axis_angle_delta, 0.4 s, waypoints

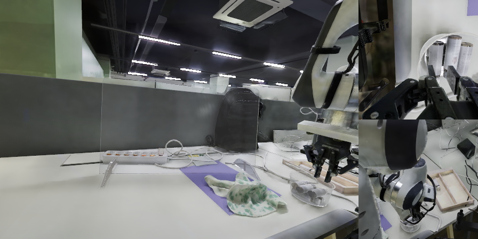R 288 -312 100, 9 0 -100, 100 0 9, 24. Camera 51 318 308, 91 -39 -11, -39 -92 6

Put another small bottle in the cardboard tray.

position: 0.6 -0.4 -5.0; rotation: 0.11 -0.09 -0.99 1.7; gripper: 2.4
